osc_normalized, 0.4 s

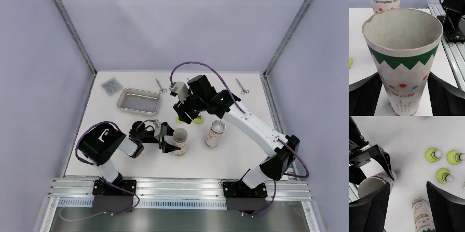R 269 -13 259, 34 60 -72, 88 -48 2, 56. L 194 6 126, -4 -100 0, -100 4 1, 64. Camera -171 16 963, 52 1 -86, 1 -100 -1

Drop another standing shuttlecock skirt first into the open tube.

[0.230, -0.017, -0.157, 0.026, -0.030, -0.099, -0.34, 0.000, 0.000, 0.000, 0.000, 0.000, 0.000, -0.19]
